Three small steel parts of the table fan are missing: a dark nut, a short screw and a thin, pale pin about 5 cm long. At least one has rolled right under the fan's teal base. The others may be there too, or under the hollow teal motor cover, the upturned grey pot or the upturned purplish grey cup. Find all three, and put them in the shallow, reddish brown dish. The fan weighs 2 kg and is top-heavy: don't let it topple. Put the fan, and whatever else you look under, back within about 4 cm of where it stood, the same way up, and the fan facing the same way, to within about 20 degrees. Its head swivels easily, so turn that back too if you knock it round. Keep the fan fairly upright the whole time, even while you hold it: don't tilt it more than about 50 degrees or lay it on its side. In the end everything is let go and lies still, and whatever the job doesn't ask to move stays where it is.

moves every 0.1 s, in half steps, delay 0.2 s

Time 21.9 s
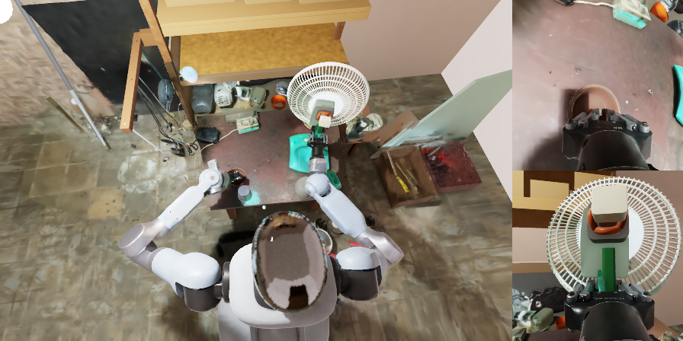C565 R566748429506490599600499493034e614760283 L476809388534585540589457516015e391737288

L494500503
L496500502
hold
hold
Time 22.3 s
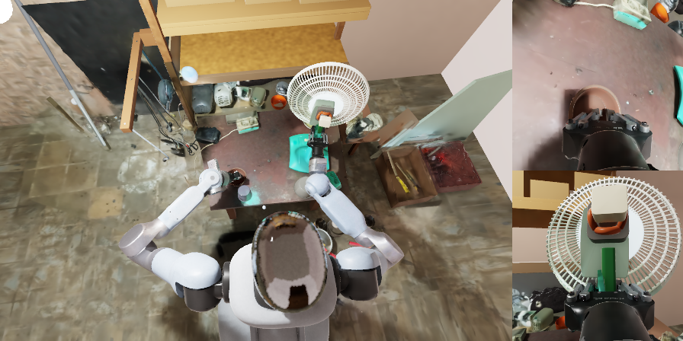C565 R566748429506490599600499493034e614760283 L476809388533585541589457517015e390737288

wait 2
L496470496
L494444492
L527424512502504504500
L560422526502506510500
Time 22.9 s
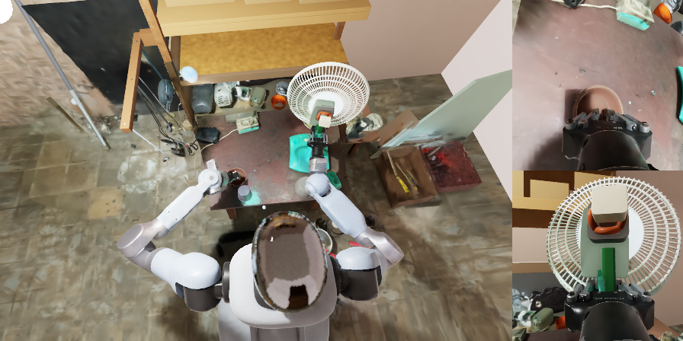C565 R566748429506490599600499493034e614760283 L474807387532586540589459518015e391736289

L605444549503510517505
L624472564502512524505
L634486568499512527507
L626488574499510527505e636474633
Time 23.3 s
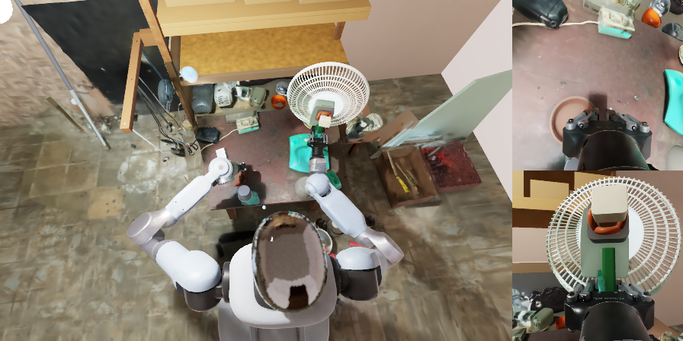C565 R566748429506490599600499493034e614760283 L485796394522589540594470515018e400736302

L612506564499508524506e625462609
L592524556501508523500
L553548531499504513500
L523560508e529492516
